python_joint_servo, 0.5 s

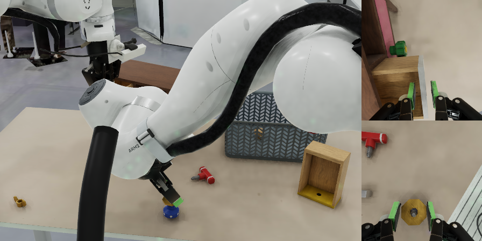R joints 55 10 1 -120 -29 115 131, 369 -35 58, 28 -42 -86, -83 -55 -1, 42. L joints -23 11 2 -93 0 105 92, 590 185 215, 1 0 -100, -93 37 -1, 26. Camera -410 -157 671, 88 12 -46, 13 -99 0
right.servo_j([0.963, 0.179, 0.022, -2.089, -0.498, 2.005, 2.282])
right.gripper.move(0.042)
left.servo_j([-0.397, 0.194, 0.032, -1.621, 0.008, 1.836, 1.602])
left.gripper.move(0.026)

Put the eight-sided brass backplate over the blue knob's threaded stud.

right.servo_j([0.963, 0.190, 0.022, -2.091, -0.502, 2.017, 2.290])
right.gripper.move(0.001)
